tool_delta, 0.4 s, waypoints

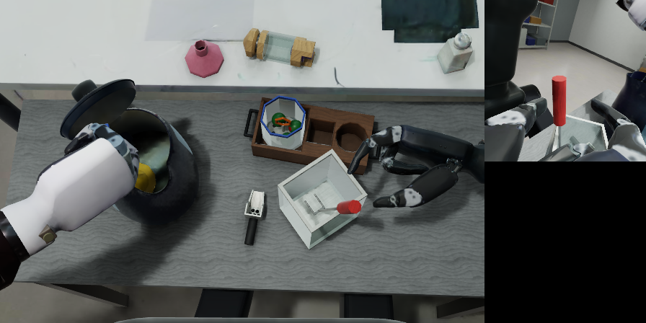R 99 721 200, -81 10 -58, -59 -26 76, 44, tips 0 96 168, -4 159 182, -10 98 117, -31 99 119, -48 100 120. L -219 651 249, -19 43 88, 98 15 14, 15, tips -7 115 157, -7 157 166, 8 110 110, 33 113 109, 41 115 111. Camera 849, -8 95 31, 100 8 0

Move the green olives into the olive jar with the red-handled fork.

R504502491501500500506t500501500i500500500 L494502502499500500485t500500500i500500500m500500500
